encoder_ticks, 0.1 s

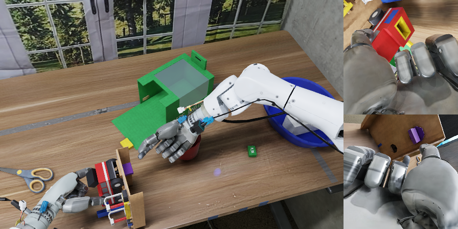R joints -7 -47 -59 -95 77 -58 19, 451 28 156, -50 86 -3, -17 -7 98, 28, tips -58 -142 233, -53 -179 234, -23 -143 136, -2 -144 133, 17 -151 126. L joints 83 65 9 -115 -11 -9 -3, 404 144 99, -9 -76 -64, 95 12 -27, 47, tips -80 138 220, -87 204 222, -45 148 126, -24 150 123, -4 157 116. Camera 39 67 852, 59 -17 -79, -28 -96 0
1966,1510,1380,969,2927,1386,2264,28,-58,-142,233,-53,-179,234,-23,-143,136,-2,-144,133,17,-151,126,2993,2790,2149,740,1928,1944,2010,47,-80,138,220,-87,204,222,-45,148,126,-24,150,123,-4,157,116

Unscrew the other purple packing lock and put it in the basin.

1956,1536,1383,963,2957,1372,2226,30,-58,-143,233,-53,-178,234,-23,-143,136,-2,-144,133,17,-151,126,2993,2790,2149,740,1928,1944,2010,5,-80,137,221,-88,204,222,-45,148,126,-24,150,123,-4,157,116
